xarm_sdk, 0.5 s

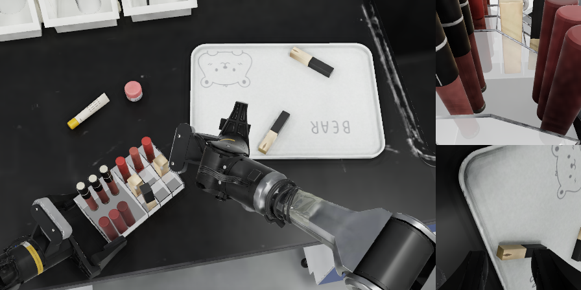R 381 -87 102, 51 -21 -83, 77 -33 55, 32. L 312 167 27, 47 -78 -41, -85 -52 1, 93. Camera 0 8 968, 41 -7 -91, -17 -99 0
right.set_servo_cartesian([380.7, -86.7, 102.0, 146.5, -0.6, 67.1])
right.set_gripper_position(275)
left.set_servo_cartesian([312.3, 167.1, 26.6, 179.0, -65.6, -57.5])
left.set_gripper_position(806)

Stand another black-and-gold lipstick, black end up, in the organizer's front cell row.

right.set_servo_cartesian([416.4, -124.1, 91.8, 160.7, -15.0, 27.7])
right.set_gripper_position(274)
left.set_servo_cartesian([312.3, 166.9, 26.9, 178.9, -65.6, -57.4])
left.set_gripper_position(743)
